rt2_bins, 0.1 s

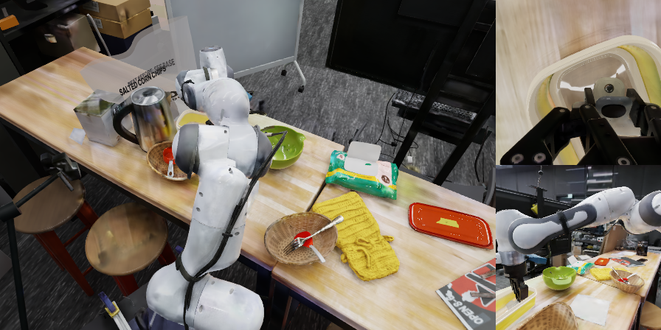R 461 532 34, 1 -8 -100, -99 -14 0, 38. Camera -95 -254 860, 45 52 -73, 75 -66 0

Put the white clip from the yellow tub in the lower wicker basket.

0 128 128 133 127 128 128 255
